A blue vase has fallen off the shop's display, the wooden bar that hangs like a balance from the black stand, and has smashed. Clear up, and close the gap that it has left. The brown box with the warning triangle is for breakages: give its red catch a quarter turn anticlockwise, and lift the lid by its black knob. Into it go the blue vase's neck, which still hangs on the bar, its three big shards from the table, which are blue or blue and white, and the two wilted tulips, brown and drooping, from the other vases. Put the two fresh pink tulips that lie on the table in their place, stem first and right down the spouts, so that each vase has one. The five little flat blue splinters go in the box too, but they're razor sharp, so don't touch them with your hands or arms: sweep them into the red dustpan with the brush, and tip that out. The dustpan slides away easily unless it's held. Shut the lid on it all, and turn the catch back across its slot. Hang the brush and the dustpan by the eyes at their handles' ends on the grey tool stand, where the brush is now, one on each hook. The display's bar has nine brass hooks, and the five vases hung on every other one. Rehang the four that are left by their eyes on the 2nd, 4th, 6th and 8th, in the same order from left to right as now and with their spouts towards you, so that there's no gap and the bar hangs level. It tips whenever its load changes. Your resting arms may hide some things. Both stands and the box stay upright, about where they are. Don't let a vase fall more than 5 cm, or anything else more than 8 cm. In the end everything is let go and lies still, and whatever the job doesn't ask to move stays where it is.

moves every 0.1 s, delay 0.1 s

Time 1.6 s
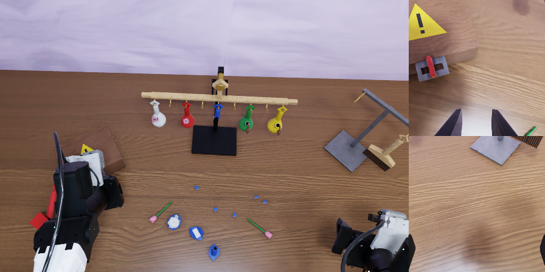C561 R592670286517563576597501478096 L446678317499580560597485521026

L476509504477486499500
L483507499482490500500
L484507496483491500500
L486506494484491500500
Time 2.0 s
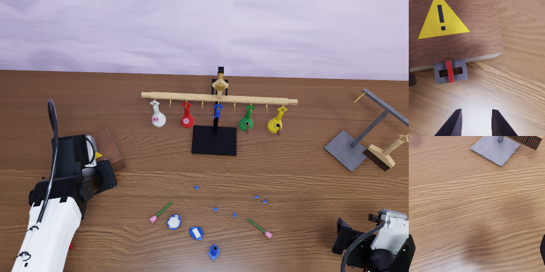C561 R592669286517562576597500478096 L441680321494589545594490532026

L485505498484491500500
L488504496488493500500
L490503494489494500500
L490503494489494500500
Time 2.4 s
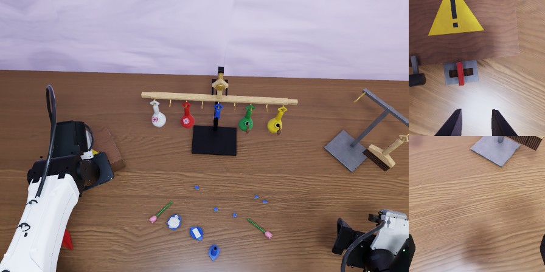C561 R592669286517562576598500478096 L438682322492594534592494539026

L489502497489494500500
L489503497489494500500
L489503495488494500500
L491502494490495500500
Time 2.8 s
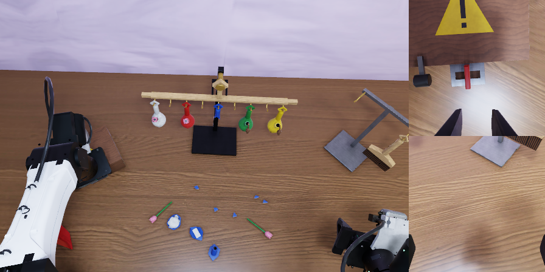C561 R592669286517562576597500478096 L435683324491596527590497543026

L494501493492496500500
L496501491494497500500
L496500491495497500500
L496500493496498500500
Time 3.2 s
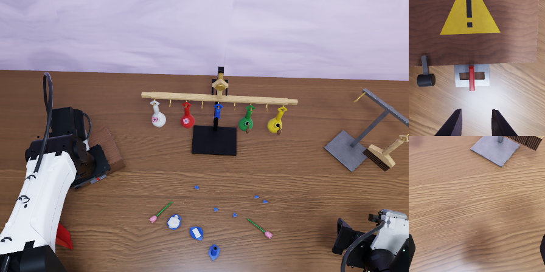C561 R592669286517562576597500478096 L435683324491597523590498544026

L496499494496498500500
L497499495497498500500
L498500496
L499501497
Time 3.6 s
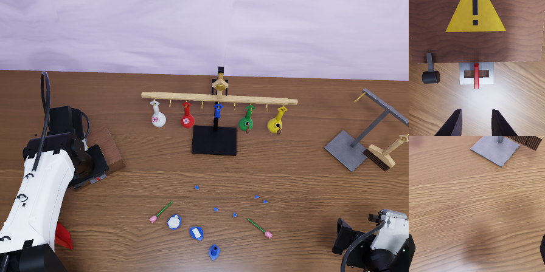C561 R592669286517562576597500478096 L434683323490597521589499546026

hold
hold
hold
hold
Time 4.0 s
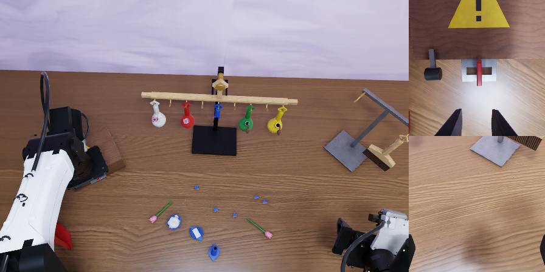C561 R592669286517562576597500478096 L433683323490598520589500546026

L499508505495500497500
L497516509489499494500
L496524511485498491500
L498527508483498489500
L502523500486499490500
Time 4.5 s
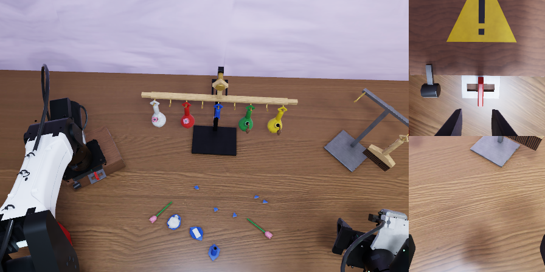C561 R592669286517562576597500478096 L430689328494600507587502549026

L505518496490500492500
L508515492494501494500
L507514494497501496500
L506511496498501497500
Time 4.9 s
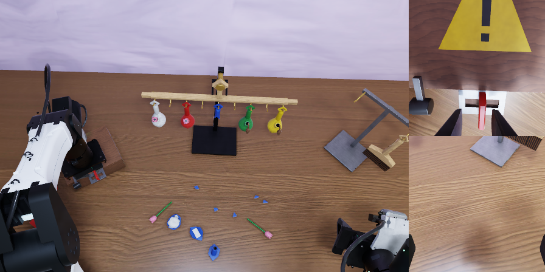C561 R592669286517562576597500478096 L430694328498600500587502550026

L506510496499501497500
L506509495498501497500
L506508494498501497500
L506507494498501497500
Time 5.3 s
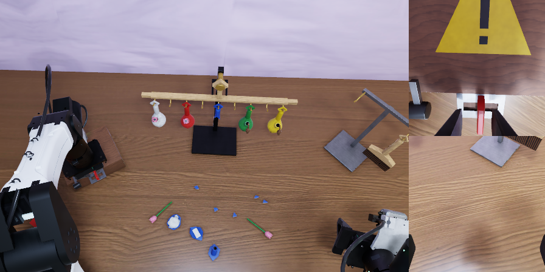C561 R592669286517562576597500478096 L430695329498600500587502550026

L506507494498501497500
L505506495498501497474
L503504497499501498474
L502502499499501499491
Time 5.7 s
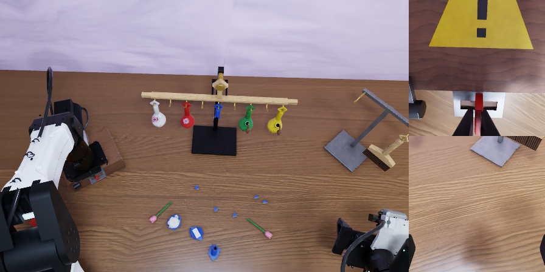C561 R592669286517562576597500478096 L431696328500600499587500550006

L501502498499501500495
L501502498499501500495
L501502498499501500495
L501502498499482500495
L501502498499464500495
L501502498499448500495
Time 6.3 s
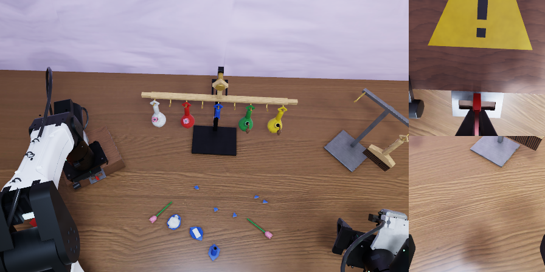C561 R592669286517562576597500478096 L431696328500600499581500558006

L501502499499439500494
L501502499499435500494
L501502499499433500494
L501502499499432500494
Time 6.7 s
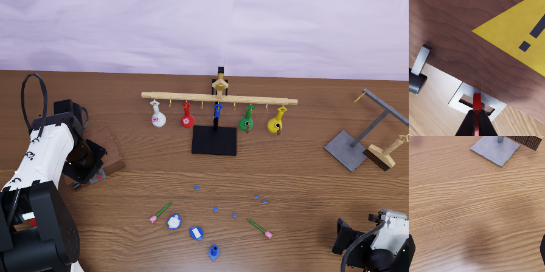C561 R592669286517562576597500478096 L431696328501600500536500593006

L501502499499431500494
L501502499500431499494
L501502499500431499495
L501502499500450500494
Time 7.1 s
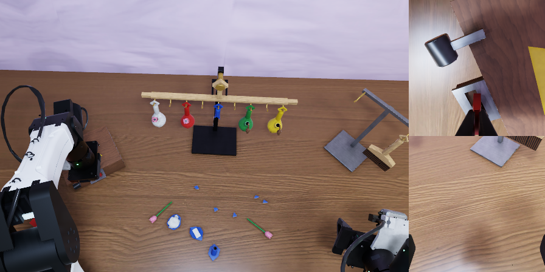C561 R592669286517562576597500478096 L431696328501600500474500597006

L501502499499468500495
L501502499499482500494
L501502499500490500495
L501502499500494500517
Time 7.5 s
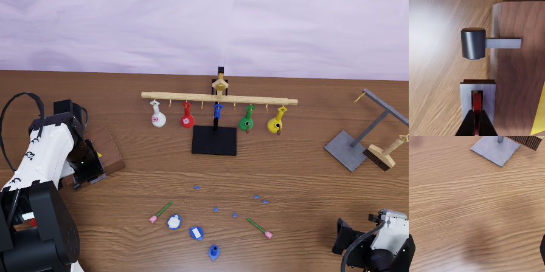C561 R592669286517562576597500478096 L431696328501600500451500587006

L501502499499496500517
L501501499499496500513
hold
L500496501
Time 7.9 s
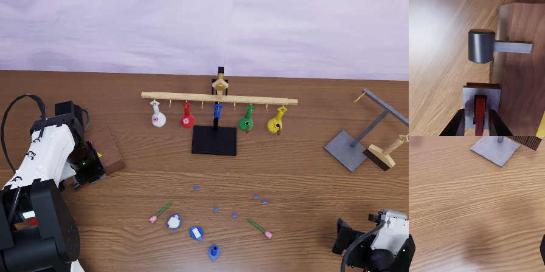C561 R592669286517562576597500478096 L431697327501600499448502585022

L500496501
L500496501
L499496501
L499490501
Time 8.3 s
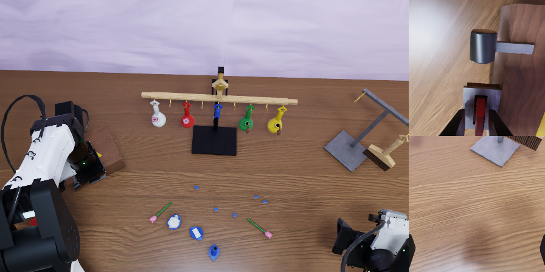C561 R592669286517562576597500478096 L431697327501600499447502585022

L499483501
L500478501
L500476499
L500481497500524500500
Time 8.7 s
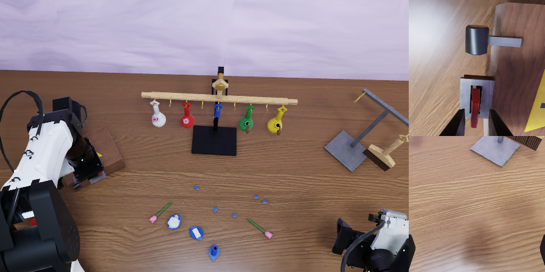C561 R592669286517562576597500478096 L431693328501600499447501585022

L500487496500546500500
L500490497501566500500
L500491499502576500500
L500491500502581500500
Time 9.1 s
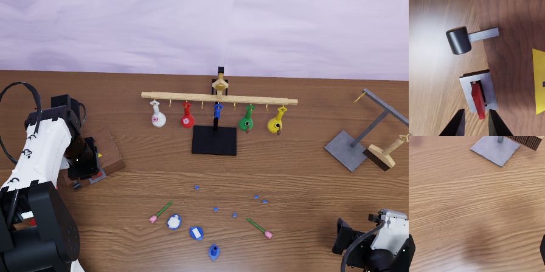C561 R592669286517562576597500478096 L431692327502600497493503600022

L500491501503583500500
L500491501503585500500
L499491501503585500500
L493491495507563504514
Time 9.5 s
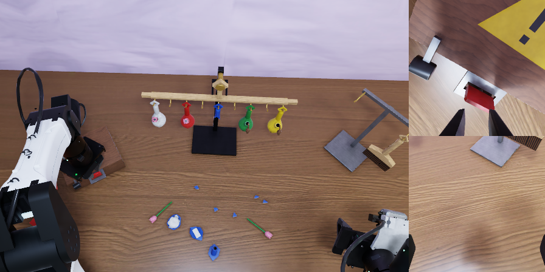C561 R592669286517562576597500478096 L431692327502600496565502576022

L486492489512540508514
L481492485516521510508
L476490491518511511500
L476491501519507511500
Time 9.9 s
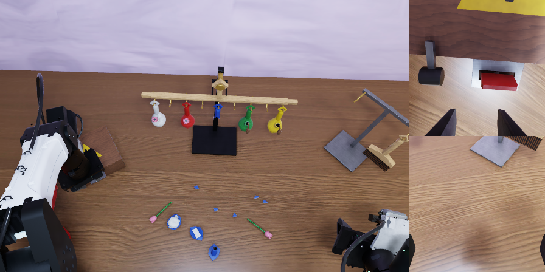C561 R592669286517562576597500478096 L429692319498600503585500553036

L482493506515505510500
L485494506513504509500
L486493506512503508500
L485492503512502507500
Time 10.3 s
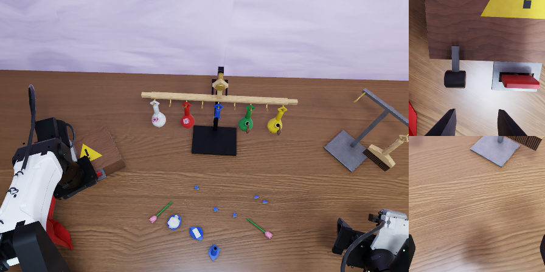C561 R592669286517562576597500478096 L426692318493599513586500550036

L485492502512502507500
L486492503512502507500
L487492503511502507500
L489492505509502506500
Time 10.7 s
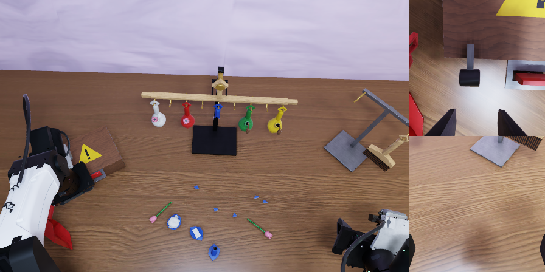C561 R592669286517562576597500478096 L423692316490598518586499550036

L491492507508502506500
L492492507507502505500
L494493506506502504500
L494492505505501504500
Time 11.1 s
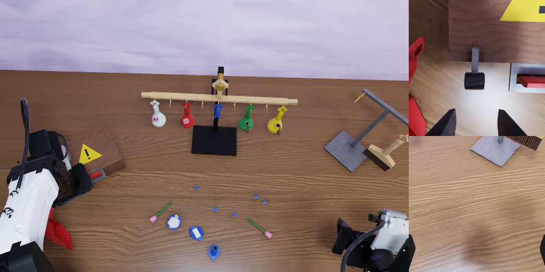C561 R592669286517562576597500478096 L423692316489597521587499550036

L494493505505501504500
L495493504504501503500
L496496503503501502500
L498499502
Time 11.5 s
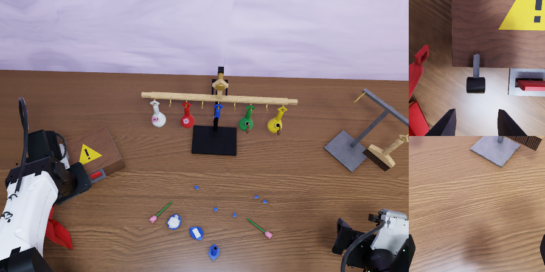C561 R592669286517562576597500478096 L421690317487596525587500549036

hold
hold
hold
hold
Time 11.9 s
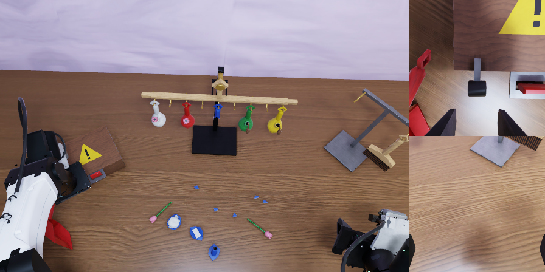C561 R592669286517562576597500478096 L421690318486596525587500549036

L499507502
L497515505
L496520506
L496525507
L496525506
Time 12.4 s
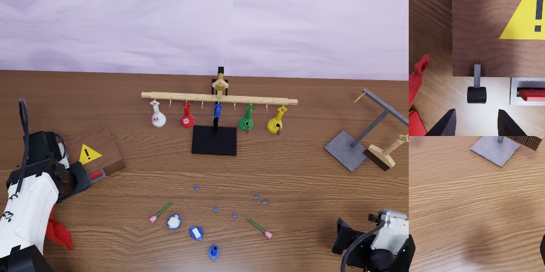C561 R592669286517562576597500478096 L420693319486595527587500549036

L497522506
L498516504
L499511503
L500509501
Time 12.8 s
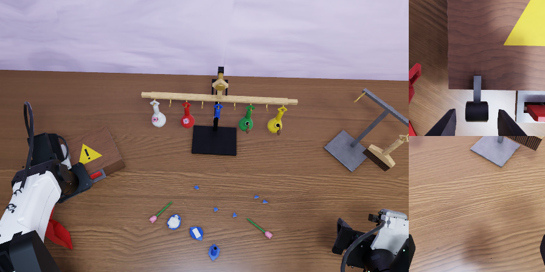C561 R592669286517562576597500478096 L419697320485595527587500549036

L500509500
L500509499
L501509499497501499500
L501508499498501499476
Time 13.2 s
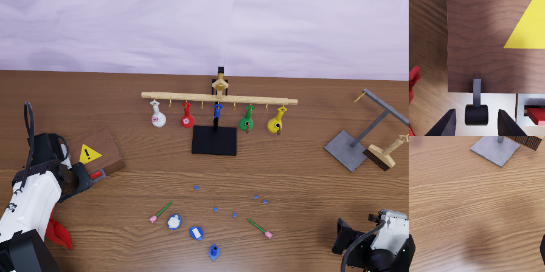C561 R592669286517562576597500478096 L419698320486595526587500549036

L501504499499501499476
L500501500500500499488
L500501500500500500495
L500501500500500500495
